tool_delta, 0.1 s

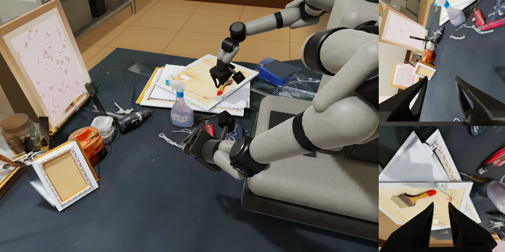R 138 680 1111, -4 99 16, -69 8 -72, 31. L 8 543 556, -50 55 67, 72 69 -3, 60. Camera 814, 0 64 77, 100 0 0

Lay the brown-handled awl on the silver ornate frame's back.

R510529496499496471499 L500500500500500500499
